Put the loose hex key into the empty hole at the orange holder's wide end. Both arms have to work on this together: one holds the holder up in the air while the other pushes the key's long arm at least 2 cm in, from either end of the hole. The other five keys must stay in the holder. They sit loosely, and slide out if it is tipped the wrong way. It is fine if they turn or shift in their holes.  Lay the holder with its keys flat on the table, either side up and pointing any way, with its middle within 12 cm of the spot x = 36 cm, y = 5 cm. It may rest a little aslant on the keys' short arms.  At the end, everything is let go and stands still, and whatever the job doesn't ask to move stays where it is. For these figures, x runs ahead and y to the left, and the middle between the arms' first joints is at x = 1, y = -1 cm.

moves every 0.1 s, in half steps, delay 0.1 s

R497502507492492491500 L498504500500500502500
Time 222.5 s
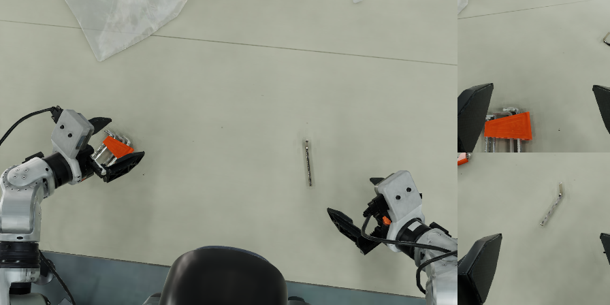C572 R548740310443552564580518557084e571718239 L463743335573540555567475430083e432723265

R494506511483482483500 L494506499501498506500
R494510513476476476494 L492510499501498508500
R495516509471476475494 L494510499502498510500
R495518509471478475494 L494508501502498510500
R495520509473478472500 L494508499502498510500
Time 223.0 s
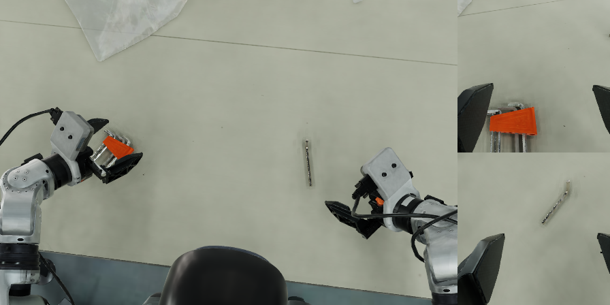C572 R546739314443566548572514567078e575712250 L462744335571542557569478430083e432723265

R498520511475478472495 L492508499501498508500
R502520512475478470500 L492508499501498508500
R502520514478478467495 L492508499502496510500
R504518513480478467500 L492510499502496510500
R503518516482476467494 L494508499502498510500
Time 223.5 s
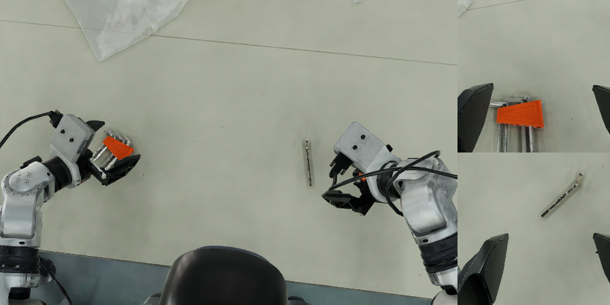C572 R544741317452584525560511579071e575704265 L460746335567546559571483432083e431723264

R501516518484476466500 L492510499502498510500
R501514520488476466494 L494508499502498510500
R504512522490476465500 L492508499502498510500
R502508526492474467494 L492508499501498508495
R503508530494474466500 L491510497501496508495
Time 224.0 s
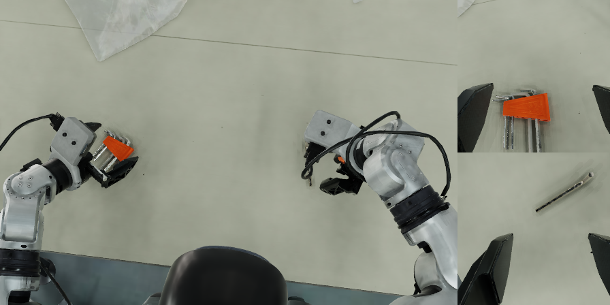C572 R542744321469595508544507589063e568698277 L459748335563549560573488433082e431723263

R503506532498472466493 L492510499502496510500
R502504534500472467495 L494508499502496510500
R503502538503470469493 L494510499501498508500
R501502540505470469495e453476532 L492510499501498508500
R501500540507470472492e456476528 L492510499501496508500
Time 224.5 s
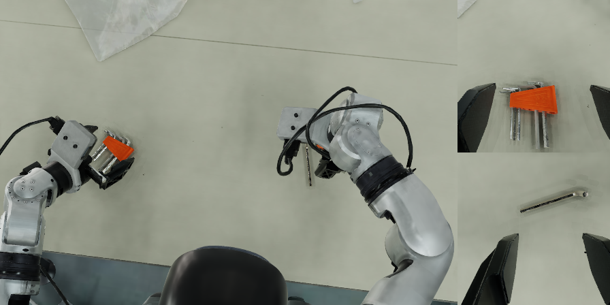C572 R540747328493600500520501598052e558695286 L457750335558552563576494435078e431723261

R500500536506474479494 L492510499501496508500
R499500531506478485500 L496508499501498506500
R501494530508482488494 L496506499
R503490530510486488494 L498506498501498504500
R501488530510486490500 L496506499
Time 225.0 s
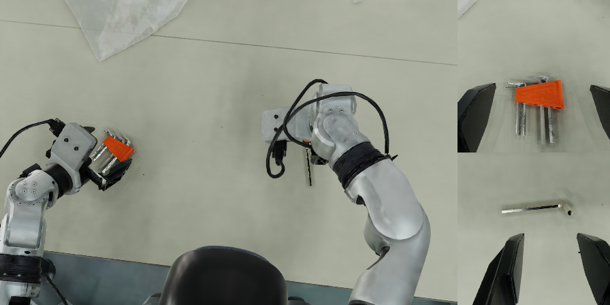C572 R538749332502600501502499600043e552693290 L456751335555554564577497436078e431723261

R499488531509486492500 L498506498
R501488530509486492500 L498506498501498504500
R502488526509490492500 L498504498
R505486519507496495500 L498502498
R505484515508498497500
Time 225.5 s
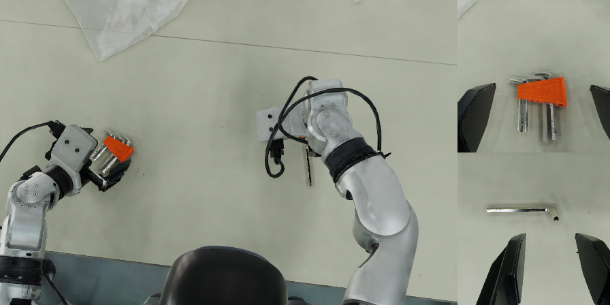C572 R538750335505600504492497600041e549694291 L455752335553554565578499437078e431723260

R502484514508500497500
R502484514506500497500
R504484513506502497500
R504484513506502497500
R504484513506500497500
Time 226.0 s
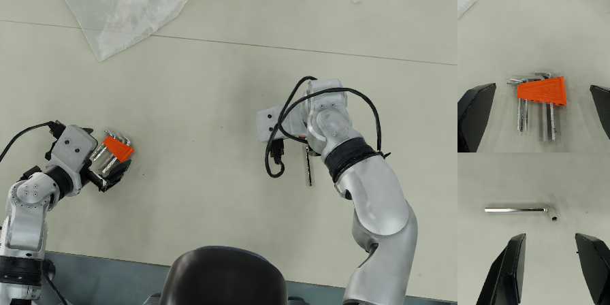C572 R537750335505600504492496600041e548694291 L455752335553555565578499437078e431723260

R504484511506500497500
R504484511506500497500
R504484511506502497500
R506484513506502497500
R504484513506502497500
R504484513506502497500
R498498513506504497491 L505510505500500500494
R494508513506504497491 L510518510500500500494
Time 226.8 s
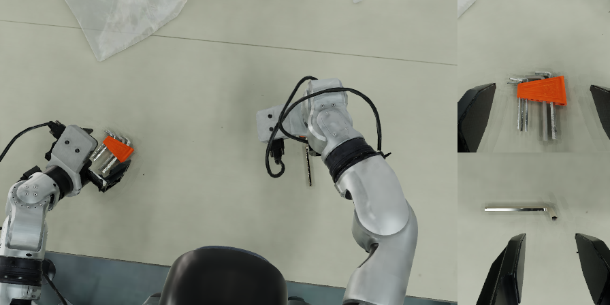C572 R537750335505600504492496600040e548694291 L455752335553555565578499437077e431723260

R496514513506506497495 L513524514
R502510512506506497500 L510520510
R504506511505504495493 L505518507500500500493
R504506511505502495493 L505516503500502500493
R504506511505502495500 L505518503
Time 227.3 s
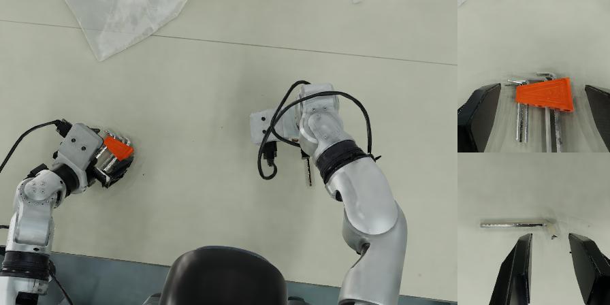C572 R535754336505600505493496600029e546696291 L457756337552555565578500438068e433725262

R504506511506502497500 L507518503
R504506511 L507518503
R504504510 L507512503
R506498511 L507506503
R506492511 L506502501
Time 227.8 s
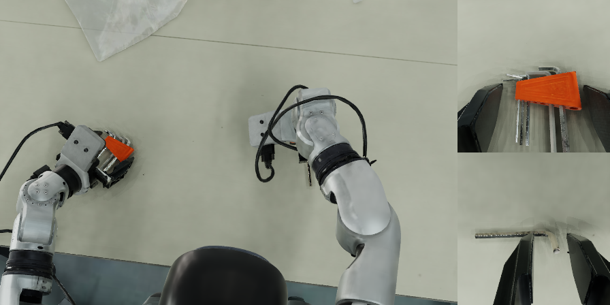C572 R535757336505600505494495600027e544698291 L457759337552555565578500438066e434725263

R506490511 L506502501
R506490509 L506502501
R506490509 L506502501
R506490509 L506502501
R508490511 L504502499
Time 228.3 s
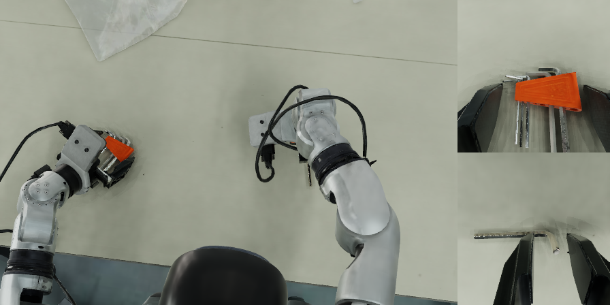C572 R535758336505600505494495600027e544698291 L457759337552555565578500437066e434726263

R508490511
R508490511
R506490509
R506490509
R506490511
R508490511
R510490512503502495487 L504502499498500500492
R511490514503500495487 L504502499498500500492
R510488512503502495479 L504502499498498500460
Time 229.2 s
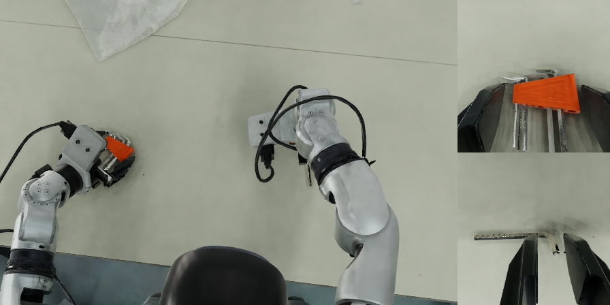C572 R535758336505600505494495600018e544698291 L457759338553555565577500437061e434726263

R508486513506500497485 L502502498500498500460
R506486511506500497500 L502502498500500500460
R508490511506502497500 L500502498500500500460
R506490511506502497500 L500502498498500500460
R502456512503512508497 L502474498
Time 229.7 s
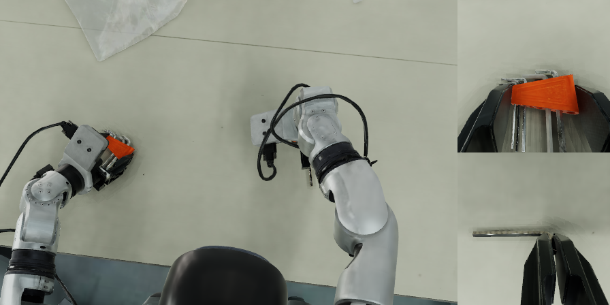C572 R536757336505600505494496600004e544698291 L458759338553555565578500437050e434726263

R496420511503522518497 L504446497
R487422508501528528497 L519430495502502498490
R479442506503528532497 L532428495503502495490
R477462506503530532497 L551448487
R477468506505532532497 L562462483502502498490
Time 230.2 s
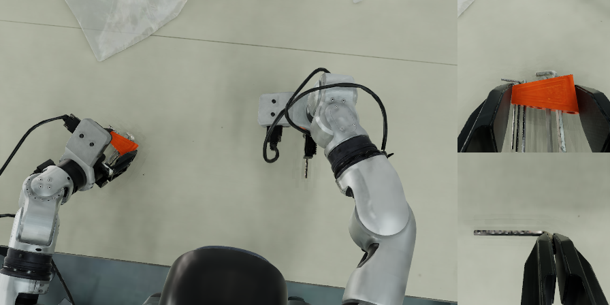C572 R535747336491599505512496599004e549694291 L462750336553555564577499436050e433724263

R477476508507532531497 L574478481
R479476508509532529497 L577488479502504500490
R483480509509532529497 L577494479
R490480510511532529497 L577494479502504500490
R492482512513532530497 L577496479
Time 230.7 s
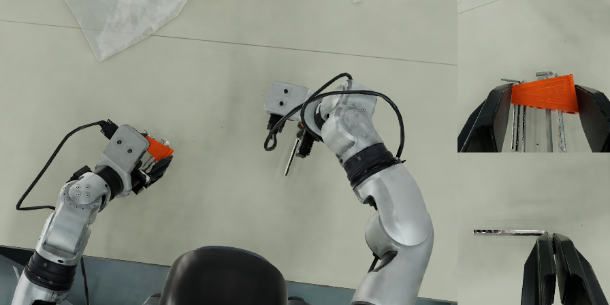C572 R531746336472595512536499593004e554696288 L477746332554554564576499436050e437728264

R492480512515532530497 L577498477
R490478512511520518497 L550498485
R484476513513518516497 L544498486502504502490
R484480511513518514497 L543498489
R481482509513518516497 L548498486
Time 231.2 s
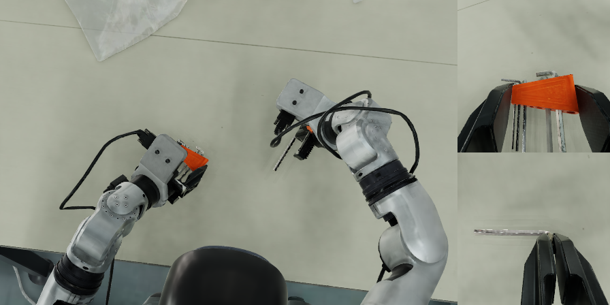C572 R530746336460589524553501585004e560700284 L490746328556554563575498434050e444732265

R490480512512514510497 L531498491
R486480511510512508497 L527498491
R481482509510512508497 L527496493
R481484509510510508497 L529494493
R481482509509508507497 L523494494
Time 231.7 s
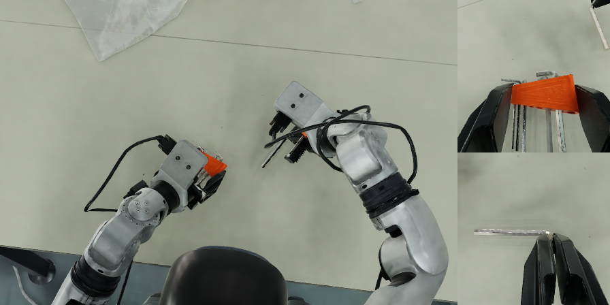C572 R526745336457584532561502579004e561704282 L497746326556554563575499434050e448733266

R481482509509508507497 L521496494
R483484507507508507497 L523496494
R483486507507508507497 L523496494
R485484509507506505497 L521494494
R489486508505504503497 L516494497
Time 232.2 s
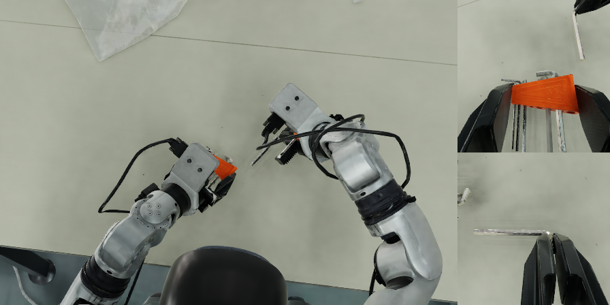C572 R523745336455581537566502575004e560707281 L500747325556554563575499434050e451734267

R495486507 L510494498
R497488507 L508496499
R497488507 L506496499
R497488507 L506496499
R497488507 L506494499
R497488507 L506496499
R497490507 L506496499
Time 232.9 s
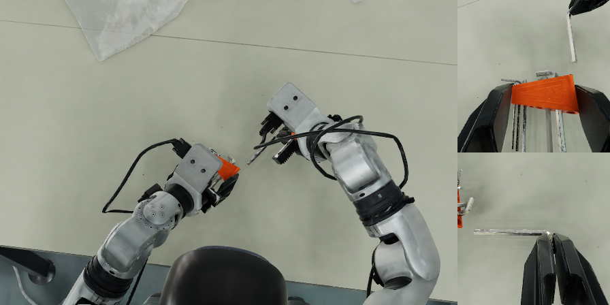C572 R523744336455581538567502574004e560708281 L501746325556554563575499434050e452735267

R497492505 L506496499
R498494502 L506496499
R498494502 L506496499
R498496502 L506496499
R498496502 L504496499
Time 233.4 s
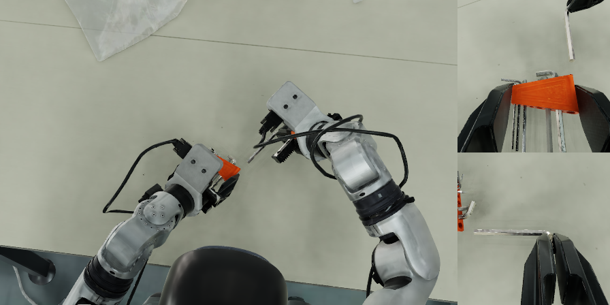C572 R522744337455580539567502574004e560708281 L501746325556554563575499434050e452735267

R498496502 L502496500
R498496502 L502496500
R498496502 L502496500
R498496502
R498496502
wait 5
R496502499
R490504500
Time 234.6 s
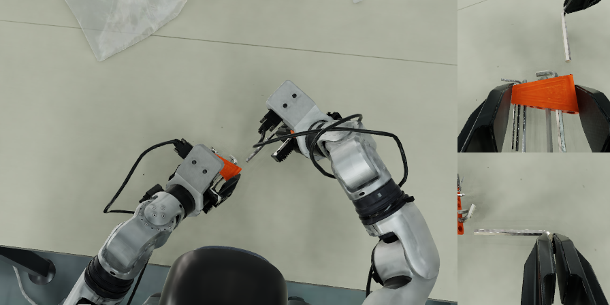C572 R522743337455580539567501574004e559707281 L502746325556554563575500434050e452735267

R489504498
R493504495
R497502494
R496504490
R499506492
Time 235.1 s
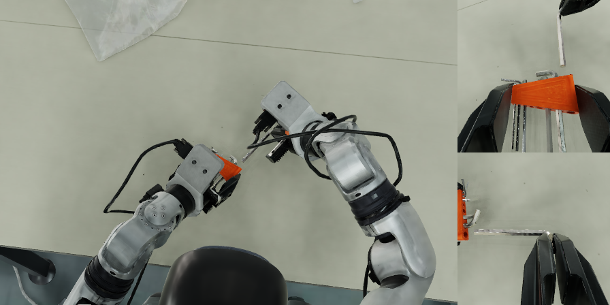C572 R520743337455580540567500574004e559708282 L502746325556554563575500434050e452735267

R499506494
R499506496
R499506496
R499506496
hold
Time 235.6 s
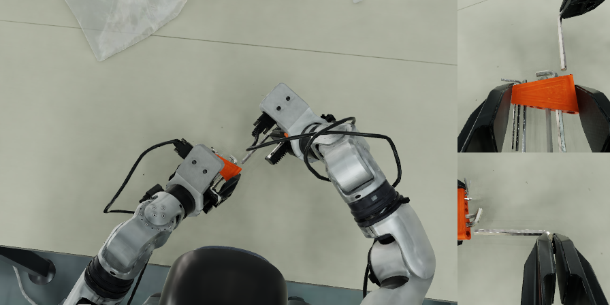C572 R520743336455580540567501574004e559708281 L502746325556554563575500434050e452735267

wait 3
R500500498
R497500494
R495500493
R495500493
R495500493
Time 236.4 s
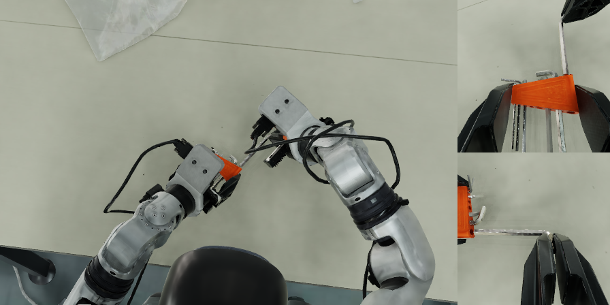C572 R519744335455580539567501574004e559709281 L502746325556554563575500434050e452735267

R495500493
R495498497
R498498498
hold
hold
